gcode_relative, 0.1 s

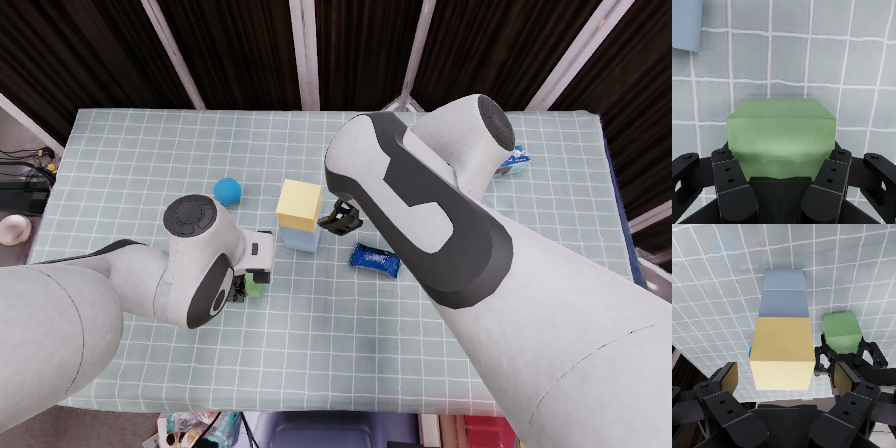R 514 17 237, 5 57 -82, -100 9 0, 85. L 402 189 52, -2 0 -100, -100 -9 2, 58. Camera 236 -17 842, 36 3 -93, 9 -100 1

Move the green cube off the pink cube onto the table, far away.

T2 G91 G1 X0.0 Y0.0 Z0.0 A0.0 B0.0 C0.0 S17.7
